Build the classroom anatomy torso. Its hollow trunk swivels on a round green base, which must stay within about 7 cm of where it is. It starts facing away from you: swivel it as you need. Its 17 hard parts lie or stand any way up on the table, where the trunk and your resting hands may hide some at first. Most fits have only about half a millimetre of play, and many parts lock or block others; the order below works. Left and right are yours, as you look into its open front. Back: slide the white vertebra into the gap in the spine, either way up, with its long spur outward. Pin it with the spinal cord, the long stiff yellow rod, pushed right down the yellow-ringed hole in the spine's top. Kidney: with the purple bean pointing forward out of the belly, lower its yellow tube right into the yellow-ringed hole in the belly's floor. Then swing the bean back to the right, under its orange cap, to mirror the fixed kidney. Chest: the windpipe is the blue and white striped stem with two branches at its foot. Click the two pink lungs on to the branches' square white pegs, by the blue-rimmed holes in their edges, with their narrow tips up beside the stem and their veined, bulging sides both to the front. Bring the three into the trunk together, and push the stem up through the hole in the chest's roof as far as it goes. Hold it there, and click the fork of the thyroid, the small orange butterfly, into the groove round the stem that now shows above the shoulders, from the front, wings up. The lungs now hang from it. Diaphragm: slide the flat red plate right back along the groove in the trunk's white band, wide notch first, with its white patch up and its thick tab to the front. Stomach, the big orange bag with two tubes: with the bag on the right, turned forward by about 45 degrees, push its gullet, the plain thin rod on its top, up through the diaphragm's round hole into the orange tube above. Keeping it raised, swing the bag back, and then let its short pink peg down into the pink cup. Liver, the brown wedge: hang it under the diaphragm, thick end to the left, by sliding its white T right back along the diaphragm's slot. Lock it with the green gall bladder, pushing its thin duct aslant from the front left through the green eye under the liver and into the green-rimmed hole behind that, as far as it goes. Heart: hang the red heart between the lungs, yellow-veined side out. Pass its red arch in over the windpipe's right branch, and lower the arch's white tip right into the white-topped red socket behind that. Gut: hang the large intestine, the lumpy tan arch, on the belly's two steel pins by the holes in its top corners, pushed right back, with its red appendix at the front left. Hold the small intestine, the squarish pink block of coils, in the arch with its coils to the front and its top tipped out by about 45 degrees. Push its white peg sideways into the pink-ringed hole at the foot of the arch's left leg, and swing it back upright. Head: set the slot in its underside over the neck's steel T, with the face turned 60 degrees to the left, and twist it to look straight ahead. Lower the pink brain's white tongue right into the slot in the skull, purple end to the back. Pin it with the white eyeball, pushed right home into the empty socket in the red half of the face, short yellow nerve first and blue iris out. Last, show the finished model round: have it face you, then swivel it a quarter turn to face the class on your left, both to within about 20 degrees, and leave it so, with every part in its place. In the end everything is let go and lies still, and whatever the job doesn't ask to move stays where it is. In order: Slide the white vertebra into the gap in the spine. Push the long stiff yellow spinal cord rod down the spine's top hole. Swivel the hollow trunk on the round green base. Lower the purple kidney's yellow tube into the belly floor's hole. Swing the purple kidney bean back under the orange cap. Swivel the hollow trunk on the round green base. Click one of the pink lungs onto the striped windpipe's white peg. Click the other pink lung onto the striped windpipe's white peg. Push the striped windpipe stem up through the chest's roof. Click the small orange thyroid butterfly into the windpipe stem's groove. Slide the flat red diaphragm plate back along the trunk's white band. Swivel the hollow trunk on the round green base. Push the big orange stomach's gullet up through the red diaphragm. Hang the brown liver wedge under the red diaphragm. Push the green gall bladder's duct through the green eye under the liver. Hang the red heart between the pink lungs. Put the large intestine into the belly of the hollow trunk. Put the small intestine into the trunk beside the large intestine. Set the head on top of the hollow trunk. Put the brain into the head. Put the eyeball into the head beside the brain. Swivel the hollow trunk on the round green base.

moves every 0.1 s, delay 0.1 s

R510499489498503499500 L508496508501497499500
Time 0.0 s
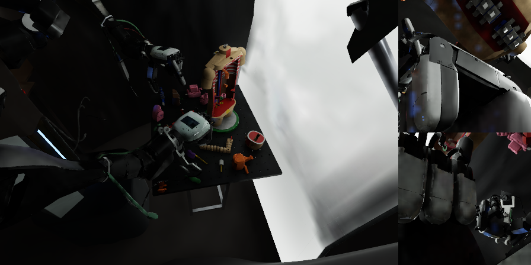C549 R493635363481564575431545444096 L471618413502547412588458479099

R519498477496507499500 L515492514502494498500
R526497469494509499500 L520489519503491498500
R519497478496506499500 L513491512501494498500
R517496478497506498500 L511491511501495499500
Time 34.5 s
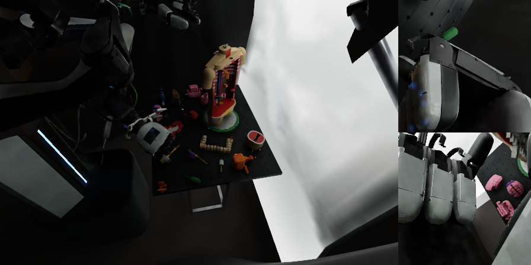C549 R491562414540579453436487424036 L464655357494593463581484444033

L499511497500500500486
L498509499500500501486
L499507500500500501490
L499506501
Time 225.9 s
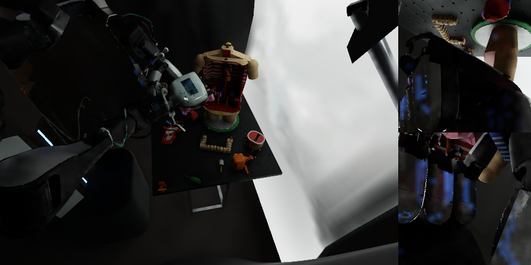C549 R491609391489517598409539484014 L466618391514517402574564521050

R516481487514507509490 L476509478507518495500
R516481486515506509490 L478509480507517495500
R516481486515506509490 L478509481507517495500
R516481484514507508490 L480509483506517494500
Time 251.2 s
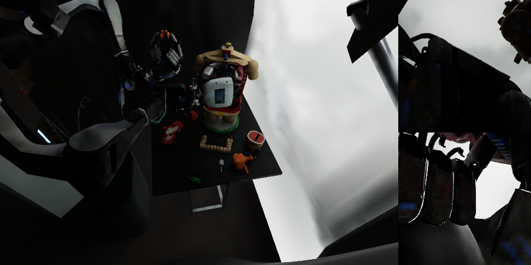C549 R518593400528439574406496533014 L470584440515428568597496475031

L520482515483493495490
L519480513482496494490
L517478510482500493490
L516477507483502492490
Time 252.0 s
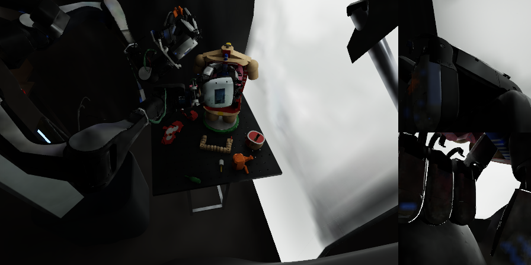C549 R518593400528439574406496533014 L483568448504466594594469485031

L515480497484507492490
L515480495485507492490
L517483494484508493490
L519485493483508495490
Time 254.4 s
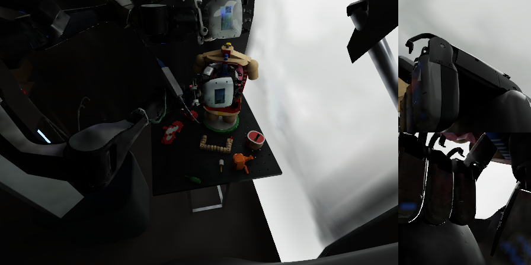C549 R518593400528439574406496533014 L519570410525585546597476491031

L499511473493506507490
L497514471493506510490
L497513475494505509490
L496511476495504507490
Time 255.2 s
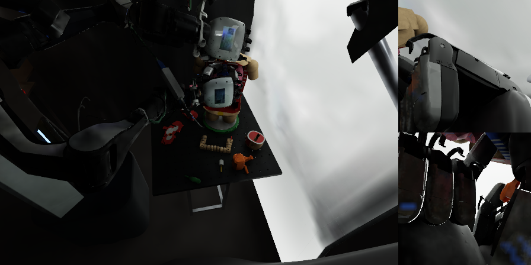C549 R518593400528439574406496533014 L516580394509595530598496483031

L498504491498502503490
L500501498
L502500503
L502500506
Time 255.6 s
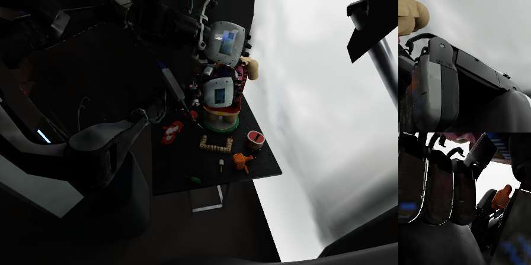C549 R518593400528439574406496533014 L516582392507596528598499481031

L501500505
L501500505
L501499503
L501499502
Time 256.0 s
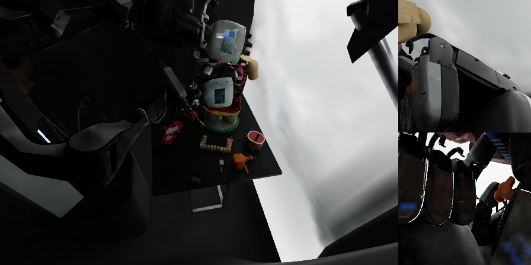C549 R518593400528439574406496533014 L516582394506596528598499481031

L501499502
hold
hold
hold
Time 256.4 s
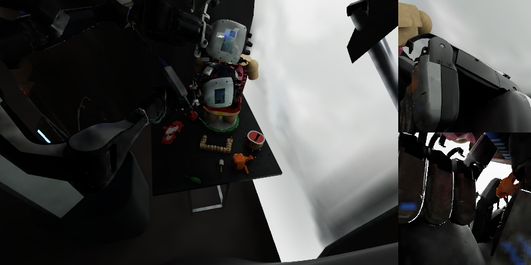C549 R518593400528439574406496533014 L517582395506596528598499481031

hold
hold
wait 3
L501500501499500499490
L502500502
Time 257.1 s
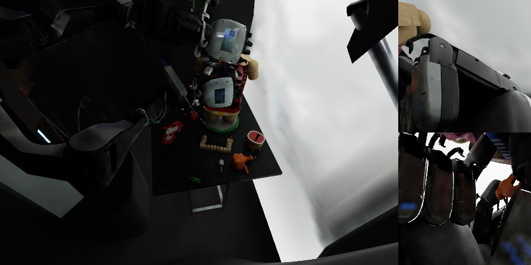C549 R518593400528439574406496533014 L517582395507596527598499481031

L502499503
L502499502499499499490
L503499501
L503499502498499499490
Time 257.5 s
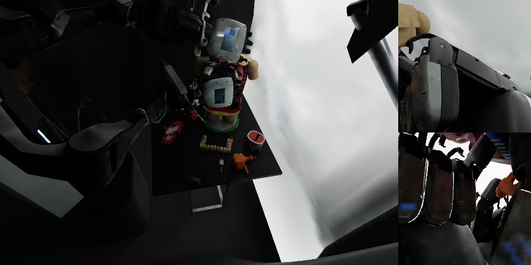C549 R518593400528439574406496533014 L517582395508596526598498480031

L502500503
L502500504
L501501505
L501501504
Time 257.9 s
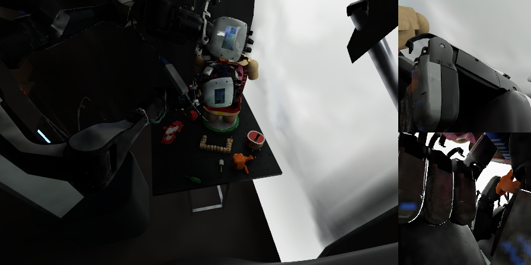C549 R518593400528439574406496533014 L518582396508596525598497481031

L501502503
L501504502
L501504501
L500504501
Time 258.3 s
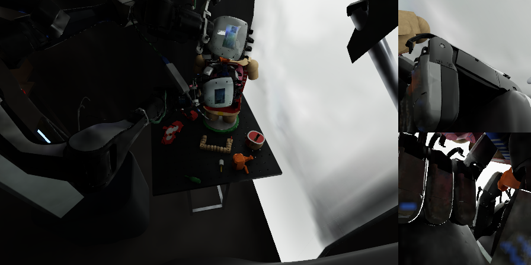C549 R518593400528439574406496533014 L518582397508597525598496481031

L500505500
L500505500
L500505501
L500505501
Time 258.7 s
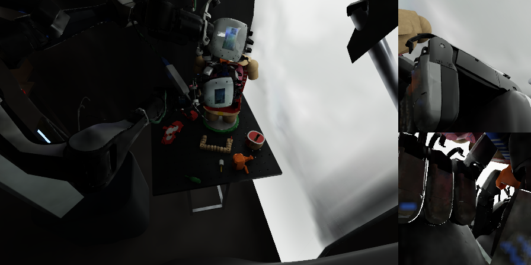C549 R518593400528439574406496533014 L518583397508597525598496481031

L501504502
L503503504
L504502504
L503502504
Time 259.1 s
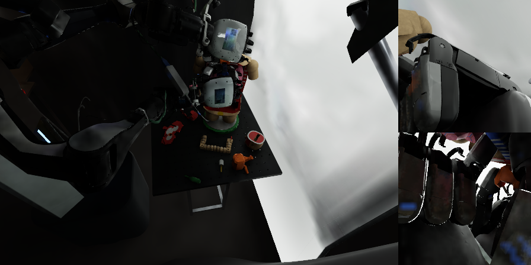C549 R518593400528439574406496533014 L519583397509597524598496481031

L500502504
L498501504
L496501504
L495501505
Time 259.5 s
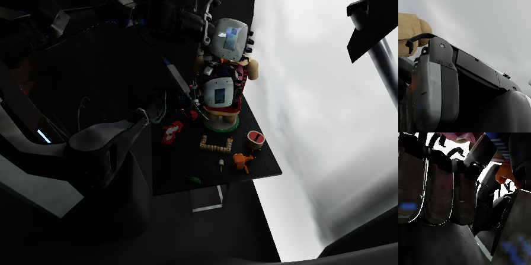C549 R518593400528439574406496533014 L519583398509597525598496481031

L497502504500499498490
L500503503499499495490
L501503502499499494490
L502503503499500493490
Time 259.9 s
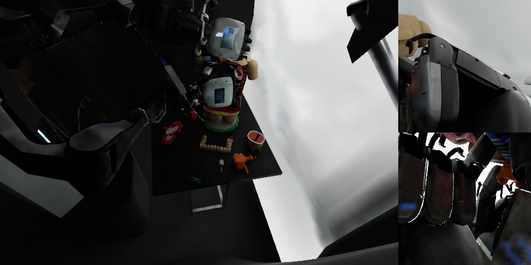C549 R517593400528438574406496533014 L518583399513596523598491481031

L502502503501500499490
L502502503502500504490
L502501502501499507490
L501501502501499507490
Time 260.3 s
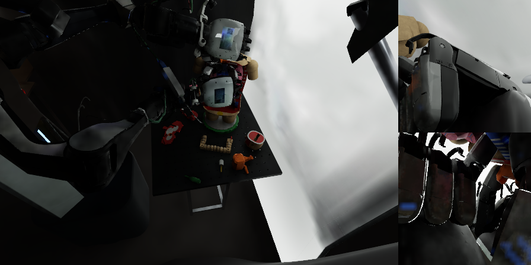C549 R517593400528438574406496533014 L519583399514596525598491480031

L501501501501499507490
L501501501501499507490
L501501501501498508490
L501501501501498508490
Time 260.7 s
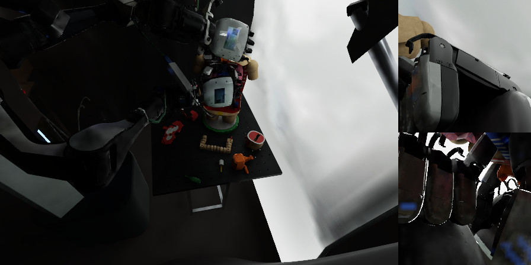C549 R517593400528438574406496533014 L519583399504596526598501480031

L501502502500499502490
L500502501499499496490
L500503503499500493490
L500503503499500493490
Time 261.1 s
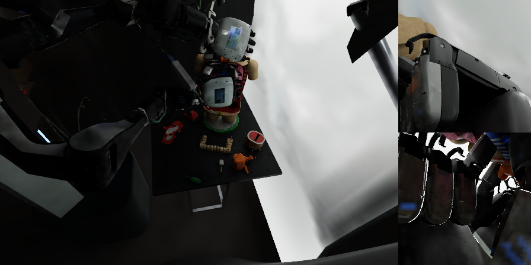C549 R518593400528438574406496533014 L519583400503597526598502482031

L499502503499500493490
L499502503499500493490
L500502503500501497490
L501501503501501501490
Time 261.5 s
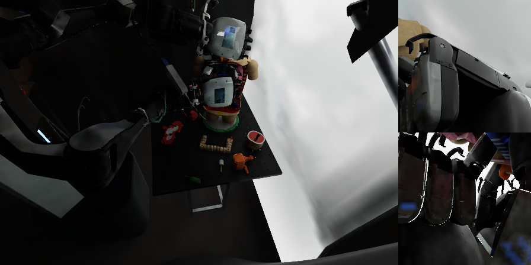C549 R517593400528438574406496533014 L519583400512596524598493482031

L501502503501500503490
L501501503500499504490
L501501503
L501501502
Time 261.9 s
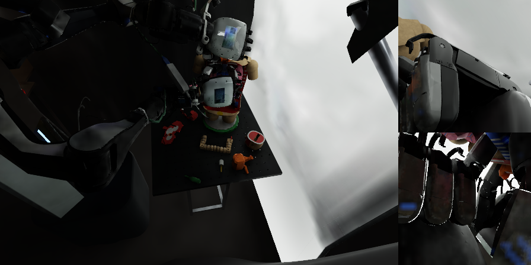C549 R517593400528438574406496533014 L519583400509596525598496480031

hold
hold
L500501502500497500490
L500502502500495500490
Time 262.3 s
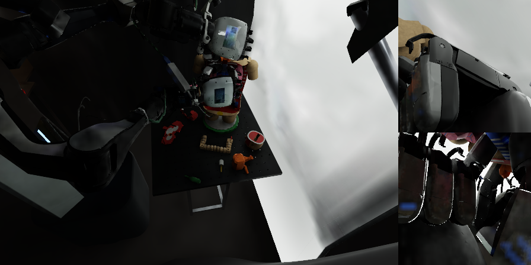C549 R517593400528438574406496533014 L519583400509597525598496481031

L500502503501493501490
L500502503501493501490
L500502503501498500490
L500501503500503500490
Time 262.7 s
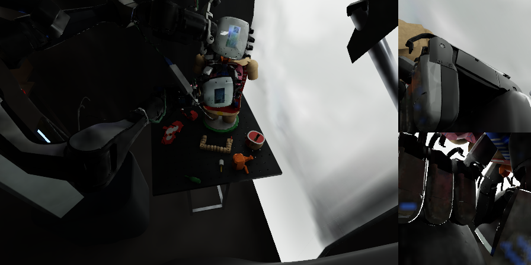C549 R517593400528438574406496533014 L519583400507597525599496487031

L500501504500505500490
L500501504500505500490
L500501504500505500490
L500501504500505500490
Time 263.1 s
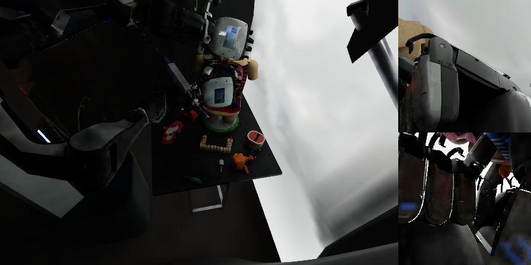C549 R517593400528438574406496533014 L519583400509596525598496480031

L500501504500506500490
L500501505499506500490
L500502505499500500490
L500502505500495500490
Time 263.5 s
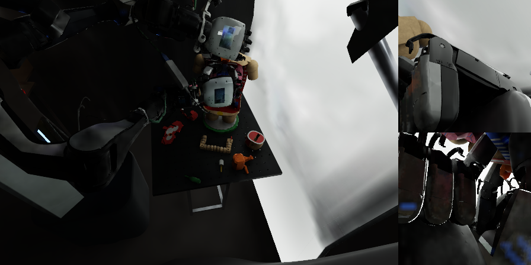C549 R517593400528438574406496533014 L519583400511597524596496473031

L501502504501493500490
L501502504501492501490
L501502504501495501490
L500502504
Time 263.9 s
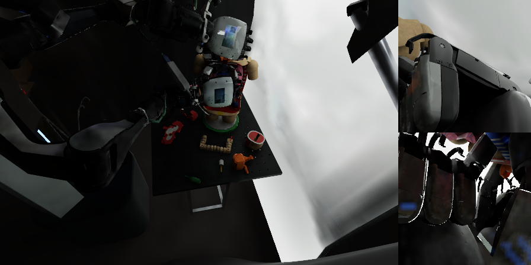C549 R517593400528438574406496533014 L519583400509597524598496479031

L500502504
L500502504
L500502504
L500502504
L500502504
L500502504
L500502503
L500502503
L500502503
L500501503
L500501503
L500501502
L500501502
L500501502
L500501502
L500501502
L500501502
L500501502
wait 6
L500501499
L499501498
L499501496
L498501494
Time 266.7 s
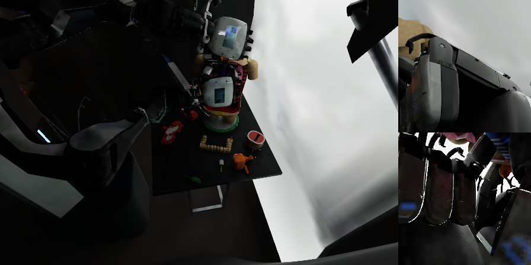C549 R517593400528438574406496533013 L519583400509596525598496480031

L498501493
L498501493
L498500492
L498500491
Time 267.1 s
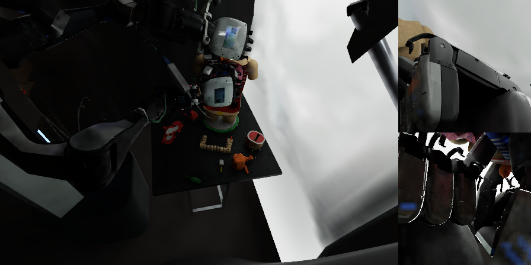C549 R517593400528438574405496532013 L519583401509596526598496481031

L498499491
L498499490
L498499490
L498499490
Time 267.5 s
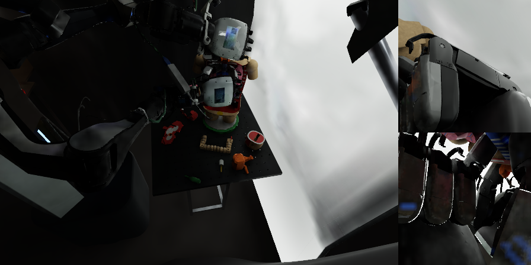C549 R517593400528438574405496532013 L519583401508596527598496482031

L498499490
L498499490
L498499491
L498499491
L499500492
L499500494
L499500495
L500500496
L500499496
L500500496
L500500497
hold
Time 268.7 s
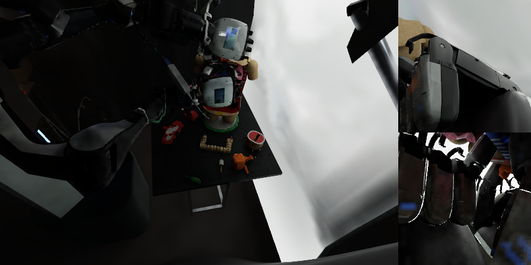C549 R517593400528438574406496533013 L519583400508596526598497482031

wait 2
L499500498
L499499497
L499500496
L499500496
L499500498
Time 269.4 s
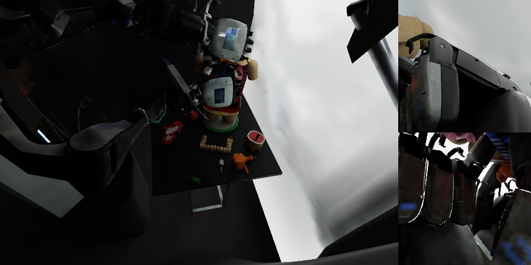C549 R517593400528438574406496533013 L519583399508596526598497481031

hold
L501500502
L501500503
L501500503
L501500503
L501500503
L501500502
hold
L501500503
L501500504
L501500504
L501500506
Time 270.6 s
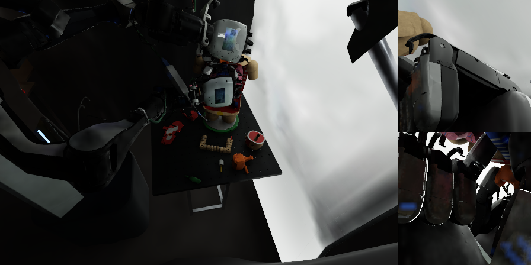C549 R517593400528438574406496533013 L518583398508596525598497481031

L502500507
L502500508
L501499508
L501499508
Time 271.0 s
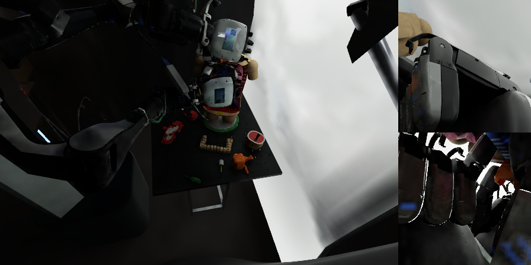C549 R517593400528438574406496533013 L519583398509596525598496480031

L501499508
L501500509
L501499509
L502499510
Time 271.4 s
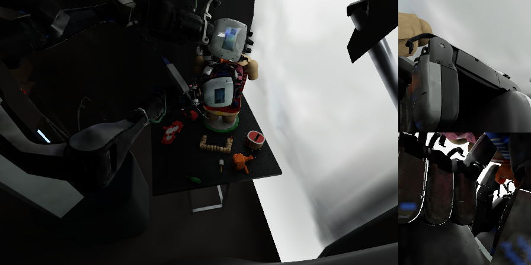C549 R517593400528438574406496533013 L519583398509596525598496479031

L502499510
L501499510
L501499510
L501499510
L501499510
L501499510
L501500508
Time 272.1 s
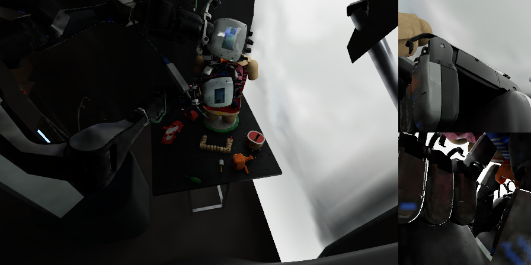C549 R517593400528438574406496533013 L519583399509597524598496479031

L501500507
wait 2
L500500499
L500499497
L499499496
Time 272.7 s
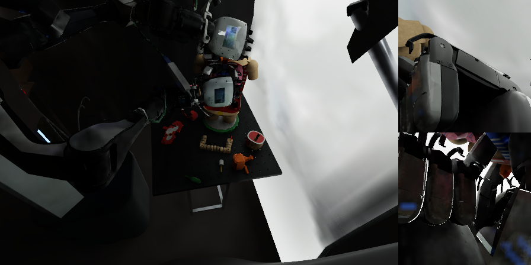C549 R517593400528438574406496533013 L519583400508597525598496480031

L499499495
L499499495
L499498495
L499499495
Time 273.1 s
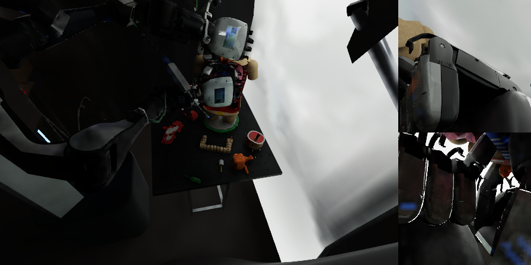C549 R517593400528438574406496533013 L519583400508596525598497481031

L499499495
L499498495
L499498495
L499499496
L499499496
L500498497
L500499498
hold
L500499498
hold
L500499499500500499518
L500499499500500499518
L500493499500500500511
L500488498500500500508
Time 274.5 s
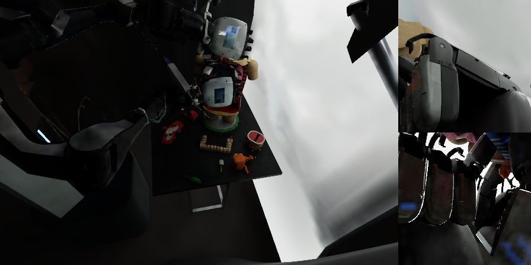C549 R517593400528438574406496533013 L519583400508596526598497482036

L499478495499500499506
L500470495499500499505
L501479496499501499505
L501491498
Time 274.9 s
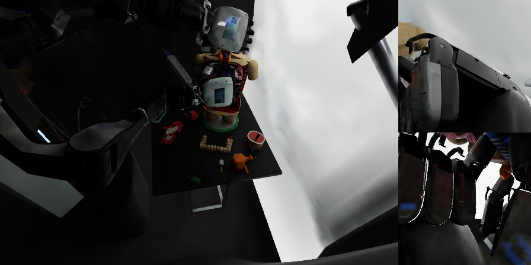C549 R517593400528438574406496533013 L518576399507596525598497482039

hold
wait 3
R500502500
R500505500
R500505500500500500514
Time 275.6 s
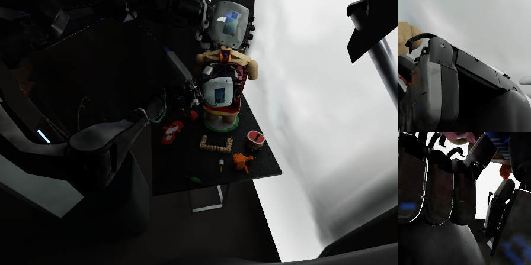C549 R517593400528438573406496532013 L518574398508597525598497481040

R501504499499501500512
R501504499499501501509
R500504500499500501506
R500504500499500501505
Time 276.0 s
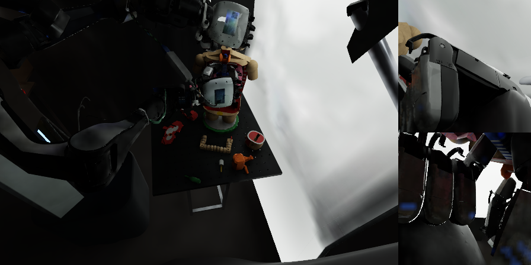C549 R518593400528437573406496533015 L518574398508597525598497481040

R500504499499500501505
R498503494499500501505
R496503488499500501505
R495503491499500501505
R496505490499500501505
R496506489499500501505
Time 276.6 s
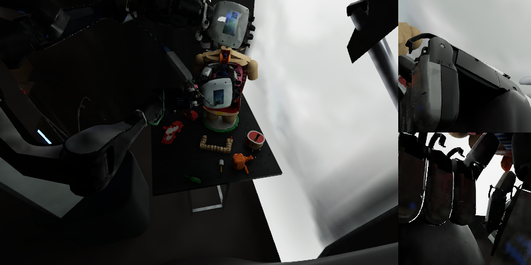C549 R516592398527437573405497532016 L518574398508597524598497481040

R496507489
R497509490497500502500
R497513490496500503500
R498523490495500506500
